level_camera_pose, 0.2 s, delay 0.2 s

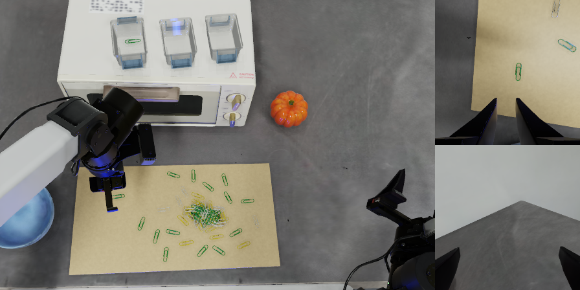R 397 660 228, 37 7 92, 88 30 -38, 88. L -146 759 271, -2 100 6, 20 7 -98, 16. Camera 857, 7 91 41, 100 -7 0
R599665307537507592588530462088 L464690318498600506520507402016

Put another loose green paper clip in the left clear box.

R599665307537507593588530462088 L463706315499600497520498402017
